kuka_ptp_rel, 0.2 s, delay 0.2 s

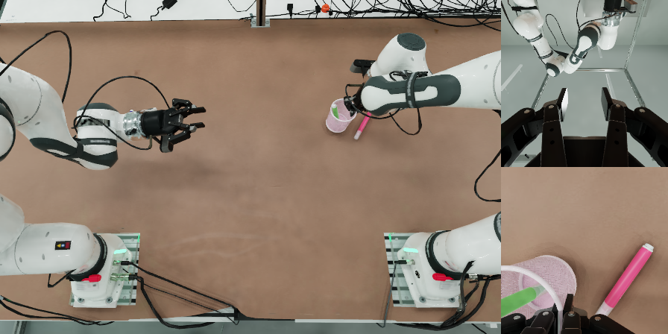R joints 5 12 16 -135 4 149 18, 480 -324 94, 1 10 -99, -3 -99 -10, 6. L joints 3 14 -12 -149 -101 79 -17, 361 180 293, -1 -96 26, 100 -1 0, 46. Camera -48 31 1044, 33 1 -95, 0 -100 -1

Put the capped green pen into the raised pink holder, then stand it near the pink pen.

R: PTP_REL {A1 0.01, A2 0.05, A3 -0.01, A4 0.00, A5 -0.01, A6 0.03, A7 0.08}
R: GRIP(0.3)
L: GRIP(45.6)
